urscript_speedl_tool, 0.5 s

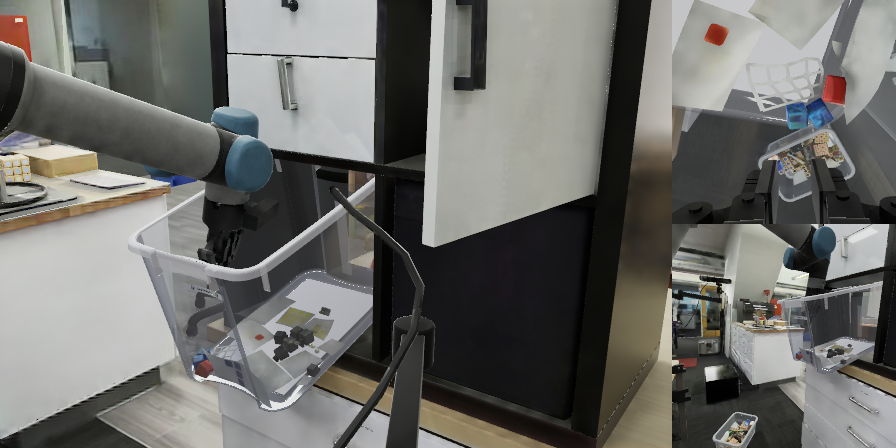R -211 429 1120, -17 98 11, -30 5 -95, 18. Camera 570, 0 28 96, 100 0 0

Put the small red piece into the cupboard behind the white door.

speedl(in_tool([-0.001, 0.007, 0.036, -0.09, -0.04, 0.17]), a=5)
rq_move(242)
